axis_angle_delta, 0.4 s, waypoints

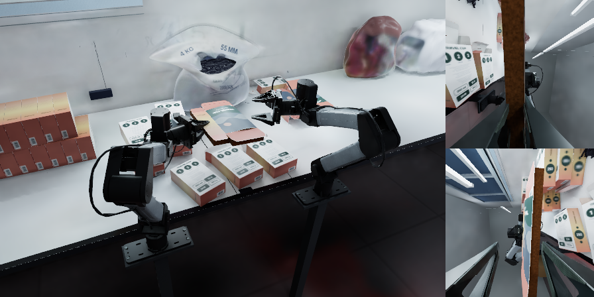R 235 -135 276, 37 93 -1, -2 0 -100, 67. L 230 60 251, 28 -96 -7, 7 -5 100, 17. Camera -650 365 819, 75 -31 -58, -38 -92 0

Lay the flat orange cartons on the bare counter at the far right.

right position: -0.6 0.3 0.0; rotation: -0.10 -0.22 0.97 1.4; gripper: 6.6
left position: 0.3 -0.1 1.9; rotation: -0.58 -0.72 0.39 3.2; gripper: 0.0
